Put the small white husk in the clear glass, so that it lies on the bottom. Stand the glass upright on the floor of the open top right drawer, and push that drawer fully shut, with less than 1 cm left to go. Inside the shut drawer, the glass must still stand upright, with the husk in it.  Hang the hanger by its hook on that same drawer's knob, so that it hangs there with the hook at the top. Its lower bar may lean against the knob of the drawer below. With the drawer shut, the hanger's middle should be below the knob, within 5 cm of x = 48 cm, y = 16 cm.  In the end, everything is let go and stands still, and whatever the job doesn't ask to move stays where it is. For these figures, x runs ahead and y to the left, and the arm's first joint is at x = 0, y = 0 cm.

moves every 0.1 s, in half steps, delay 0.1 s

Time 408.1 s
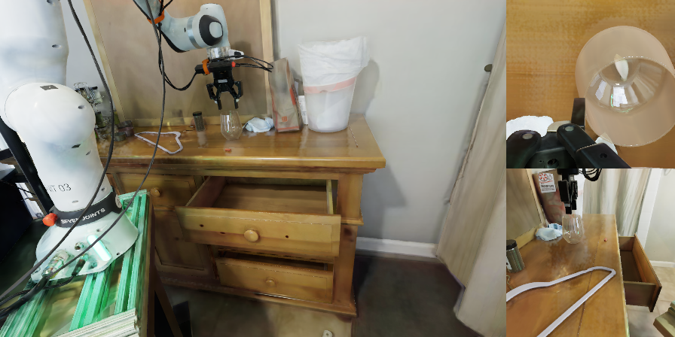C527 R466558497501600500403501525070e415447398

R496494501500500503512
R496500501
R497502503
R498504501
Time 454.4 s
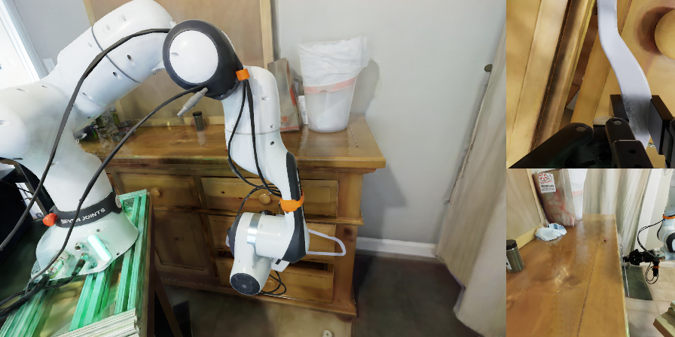C527 R501640425525523594480406529020e474505370

R506524535
R504524536
R504526536
R502524530
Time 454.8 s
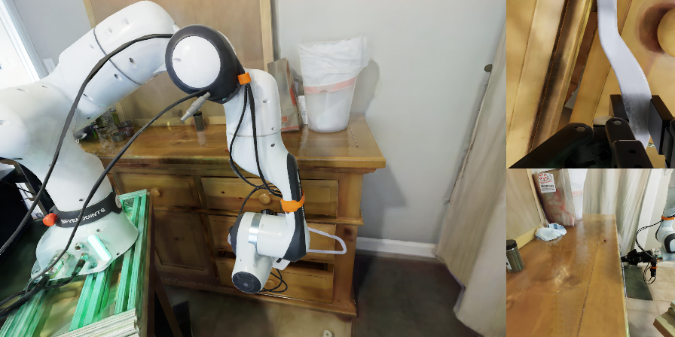C527 R502641427526522594480406528020e474506370

R501522526
R500520521
R498520520
R498520520
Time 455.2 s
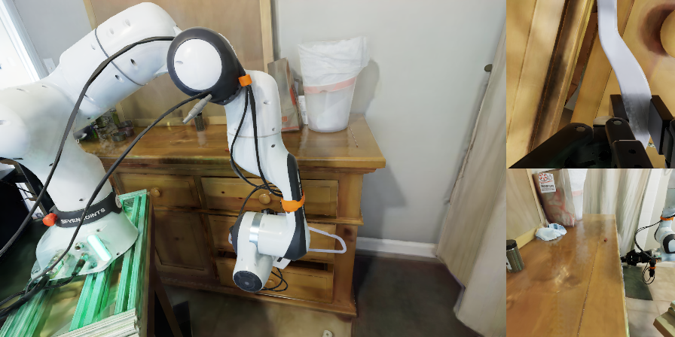C527 R502641428525522594480406527020e474507371

R497518518
R499514514
R501508507
hold
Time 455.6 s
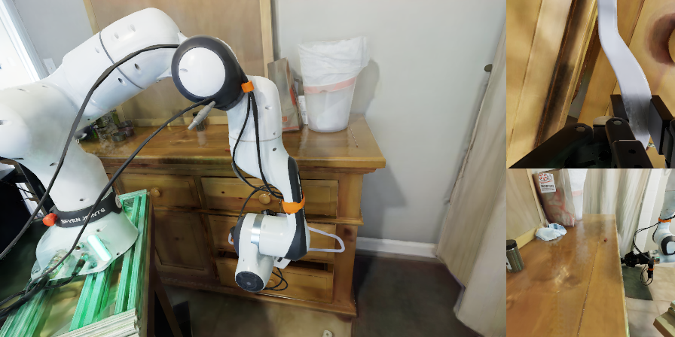C527 R502644431524521595479406526020e475509372

R503496497
R502494496
R500494497
R499494496
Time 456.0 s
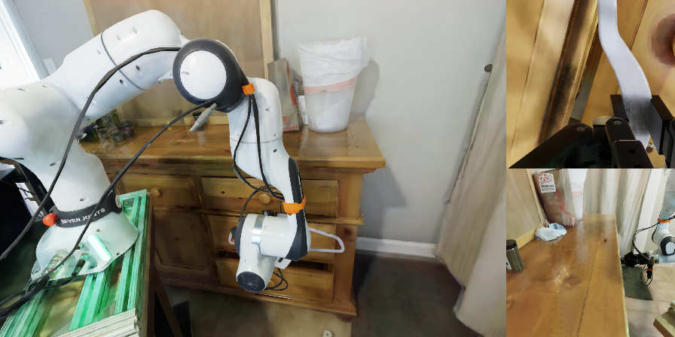C527 R502644431524521595480406526020e475510372

R499494496
R499494496
R499494496
R499494496
R500494497
R499494498
R499494498
R499494498
R497496500
R497496500
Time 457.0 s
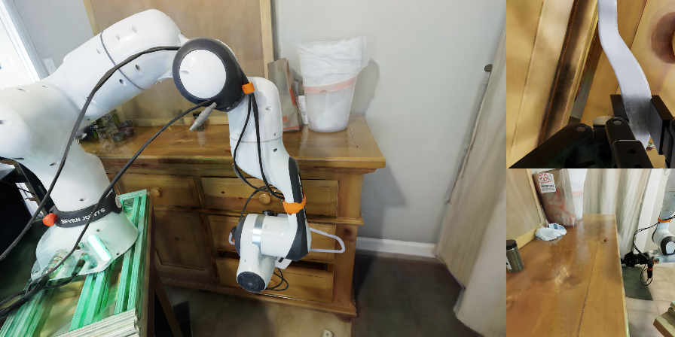C527 R503644431524521595480406526020e475510372

hold
hold
hold
hold
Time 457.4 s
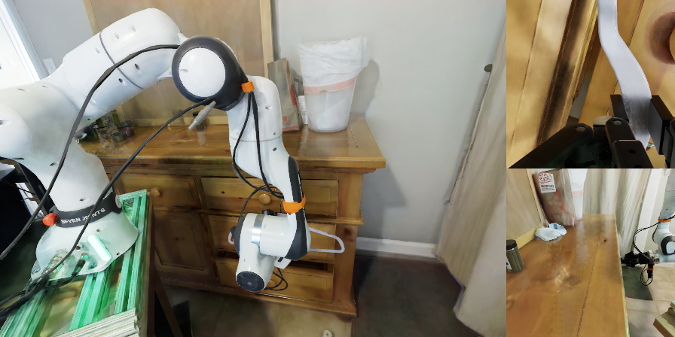C527 R502643431524521595480406526020e475509372

hold
R488512520
R478522539
R470532557
R467542570
R477542566
R488538560
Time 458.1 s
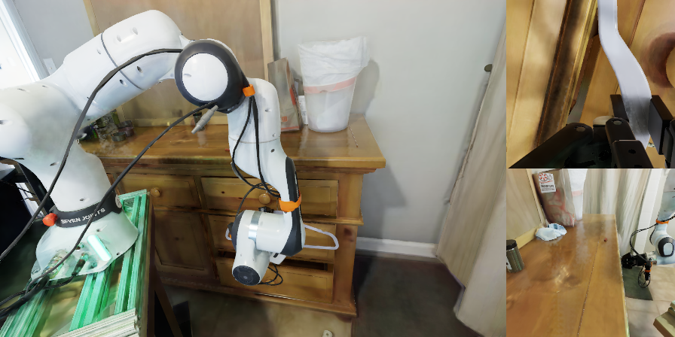C527 R499645438524521595482405525020e475510373

R493536548
R497536539498500494490
R489542527498500494490
R481546521498500494490
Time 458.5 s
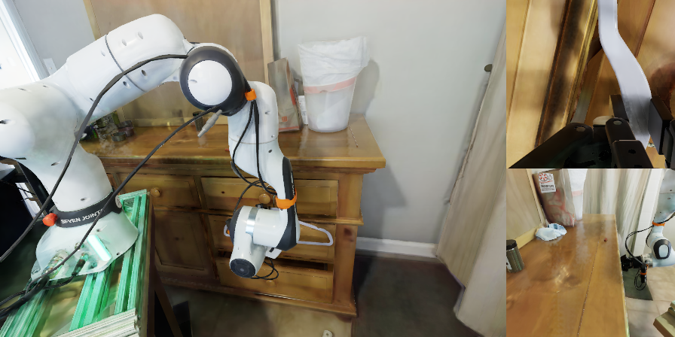C527 R496646444524521595482405525020e475512376

R486544514
R485544513
R488544513
R489542515
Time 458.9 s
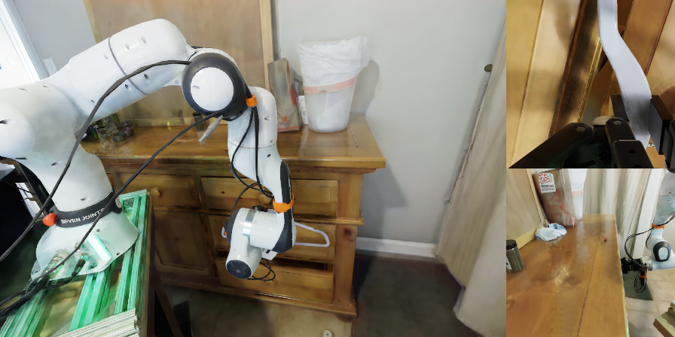C527 R494649445524521595482405526020e475514377

R492536515
R489536515500498494490
R486538514500498494490
R483540514500498494490
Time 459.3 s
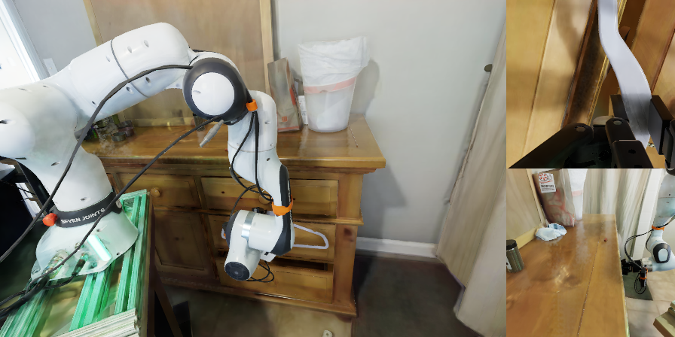C527 R493651445524521595482405526020e475516377

R480540514500498494490
R483536514500498494490
R487530516500498494490
R489526515499496493490
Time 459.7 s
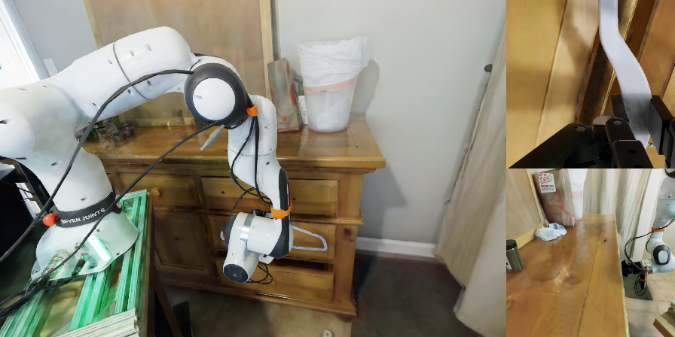C527 R492653445525521595482405526020e475518377

R489526515499496493490
R489526515500496494490
R489526515500498494490
R489524512
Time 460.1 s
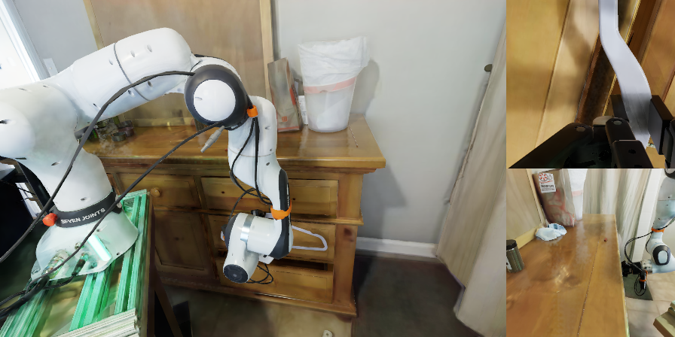C527 R492653445524521595481405526020e475519377

R494516508
R503506503
R507502499
R506502498
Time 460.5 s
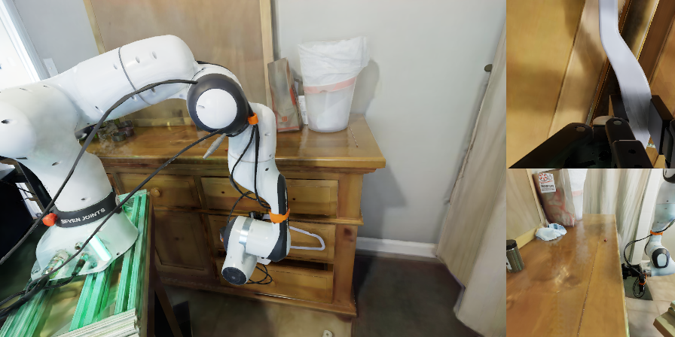C527 R490656447524520595479405525020e475522378

R506500498
R505500496
hold
hold
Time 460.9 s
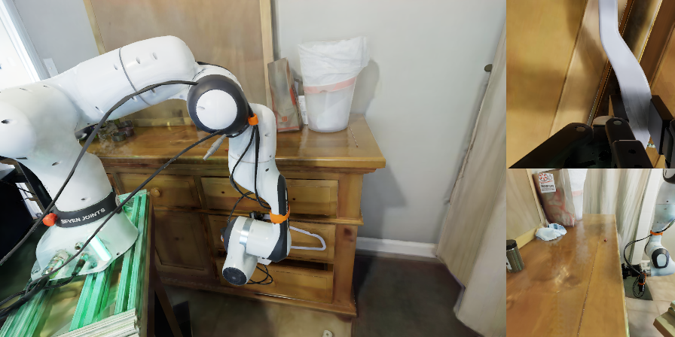C527 R491656447524520595479406525020e475523378

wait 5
R500498500498498501523
R500498500498498501523
R500498500498498501523
R500496500498498501515
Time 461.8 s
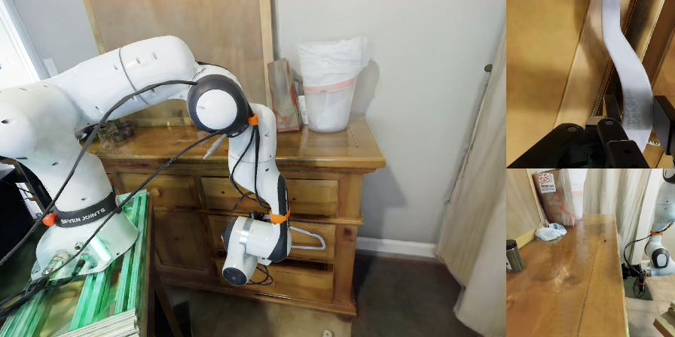C527 R491656447524520595479406526032e475523378

R500496500498500501506
R498496501
R497496500
R497498500
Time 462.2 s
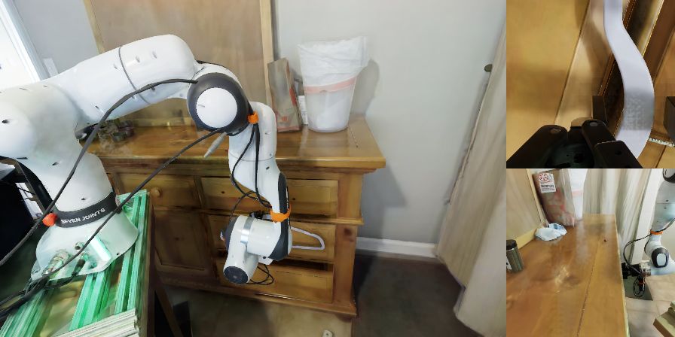C527 R491656447524521595479406526043e475522378

R496498498
R496498498
hold
hold
R497492474
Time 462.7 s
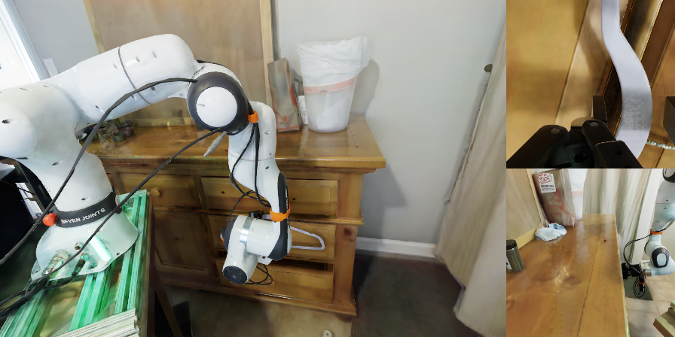C527 R490656447524521595480406526043e475521378

R490488451
R495472429
R503456417
R504450431506498498500
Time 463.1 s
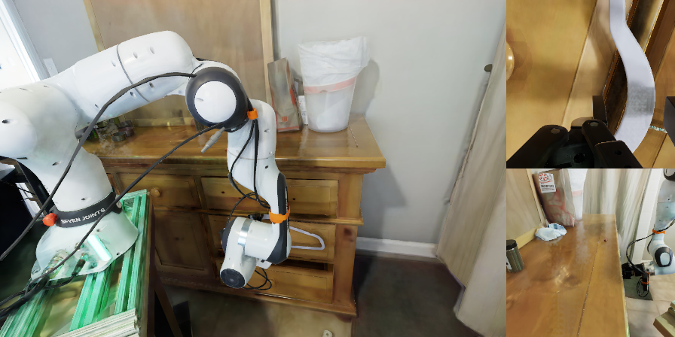C527 R490656441525524594481406529043e475519377

R515434425509498498500
R523422418509496498500
R528414409508496501500
R533408399507498499500
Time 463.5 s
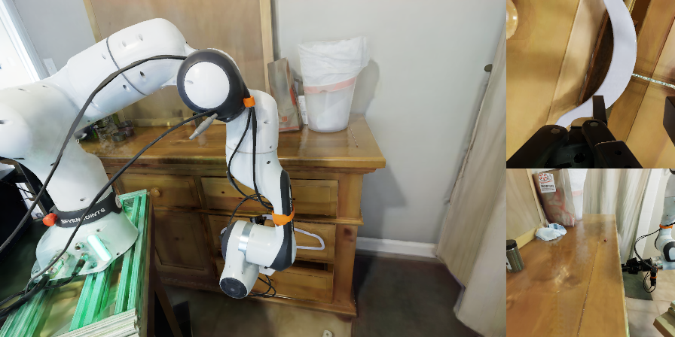C527 R493649429525524594480406529043e475513372

R520428428506498500500
R506450461506498500500
R489472491508496501500
R482486507508494501500
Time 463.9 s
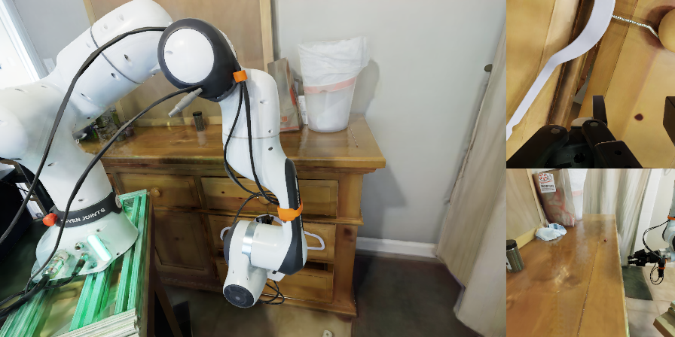C527 R499640417526524593480407530043e474505367

R484492509508494501500
R487494506508494501500
R493496504506496500500
hold
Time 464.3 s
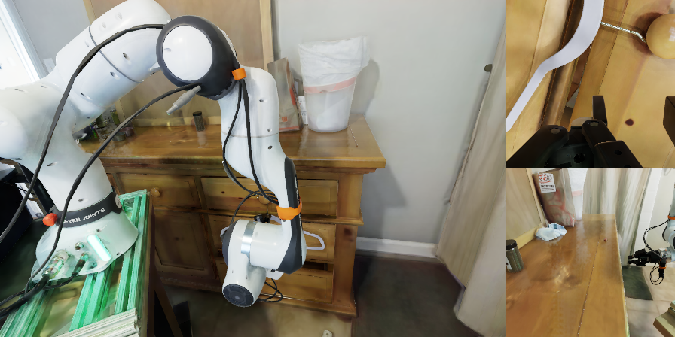C527 R497639418524522594480406527043e474504366

hold
R503502497
R503504497
R504506499
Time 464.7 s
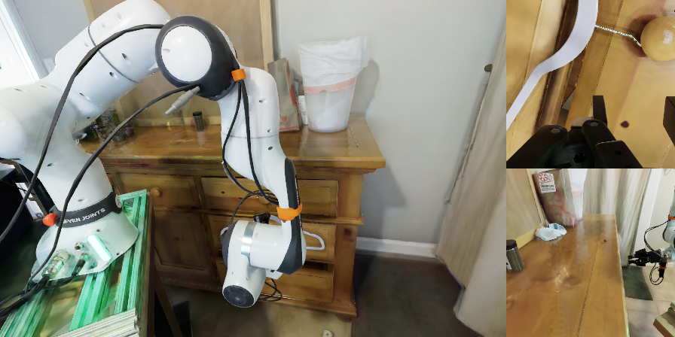C527 R496638418524521595480406526043e474504366

R503506500
R503504503
R501504502
hold
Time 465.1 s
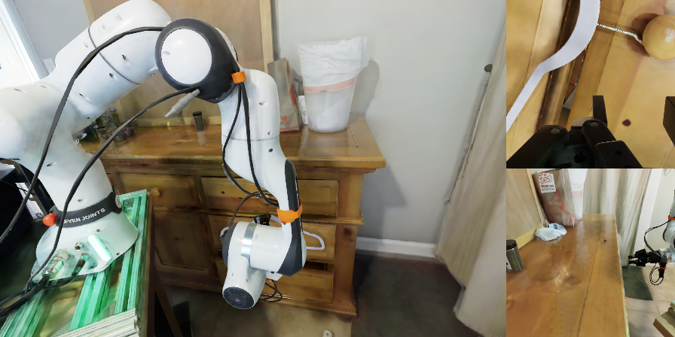C527 R497639418524521595480406526043e474505365

hold
hold
hold
hold
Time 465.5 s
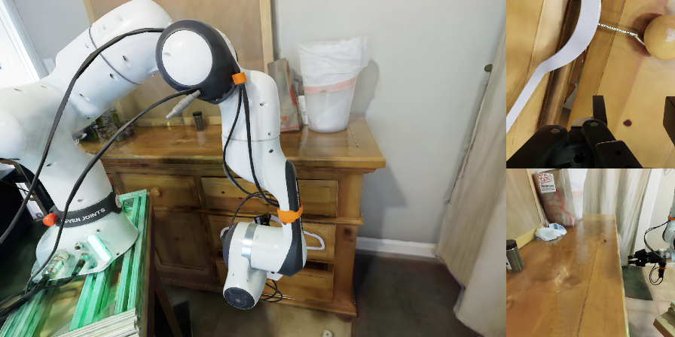C527 R497639418524521595480406526043e474505365

hold
hold
hold
hold
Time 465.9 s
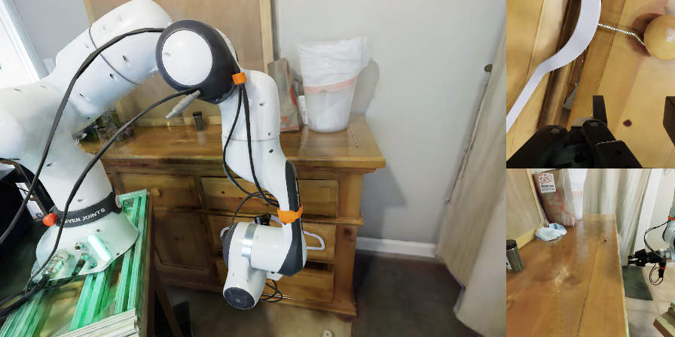C527 R497639418524521595480406526043e474505365

hold
hold
hold
hold
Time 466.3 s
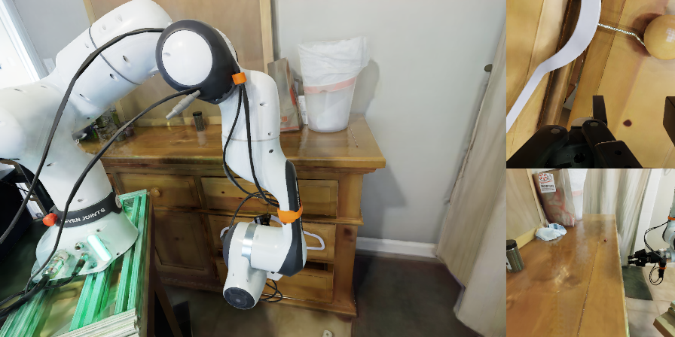C527 R497639418524521595480406526043e474505365

hold
hold
hold
hold
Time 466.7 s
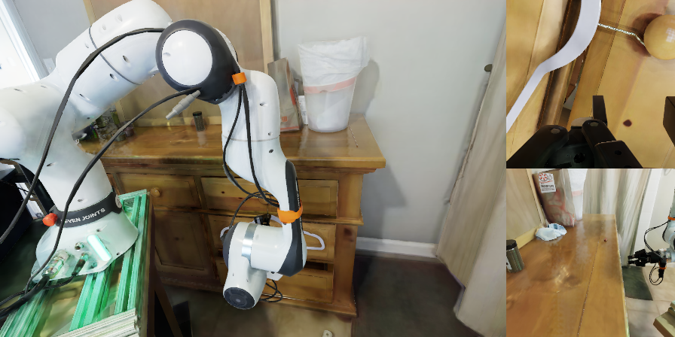C527 R497639418524521595480406526043e474505365

done
